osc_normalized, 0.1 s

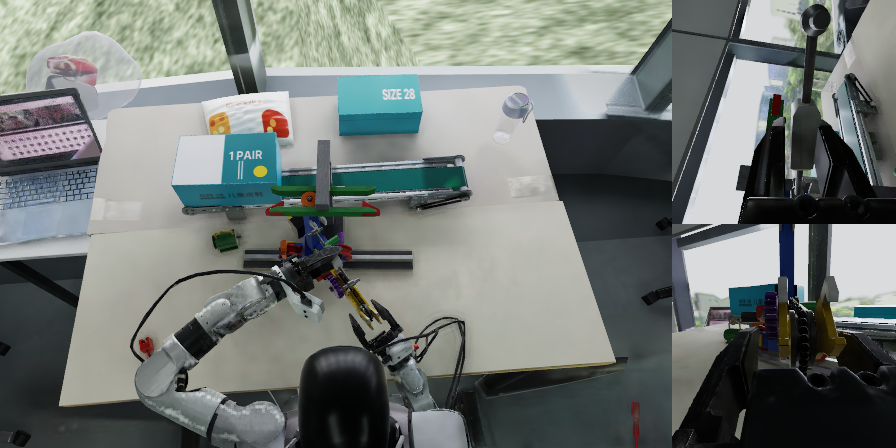R 247 -39 96, 80 53 29, 56 -83 -2, 50. L 299 10 277, 49 -87 -2, -13 -5 -99, 15. Camera -30 8 1063, 45 0 -90, -3 -100 -2

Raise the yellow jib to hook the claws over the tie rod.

[0.002, -0.002, -0.001, -0.011, 0.008, 0.003, 0.75, 0.004, 0.004, 0.000, 0.000, 0.000, 0.000, 1.00]
